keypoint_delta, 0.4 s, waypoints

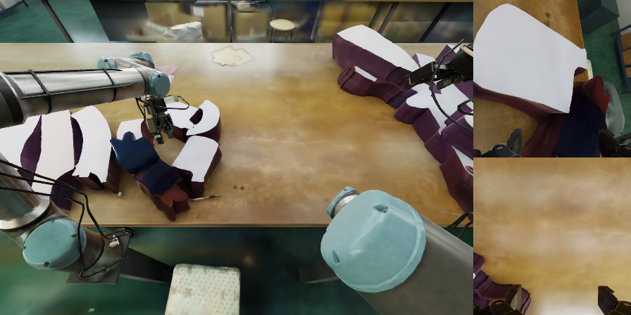R 530 327 488, 2 86 50, -100 2 0, 88. L -281 599 510, 19 79 -58, -11 -58 -81, 88. Camera 762, 0 81 58, 100 0 0

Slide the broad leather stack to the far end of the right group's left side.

L501523500504524533495477467
